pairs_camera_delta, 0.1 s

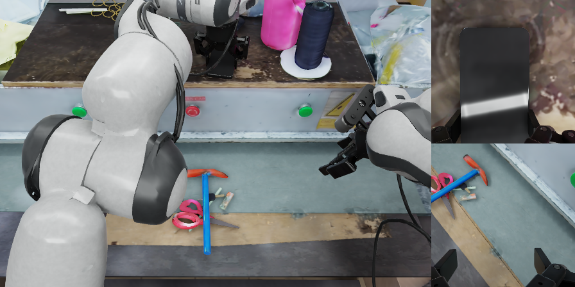R 268 34 772, -36 30 88, 62 -63 47, 88. L 17 -221 925, 3 48 88, 99 14 -11, 74. Camera 933, 0 -59 -80

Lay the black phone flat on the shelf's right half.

R: position x=+0 y=+0 z=+0 | L: grip=-35
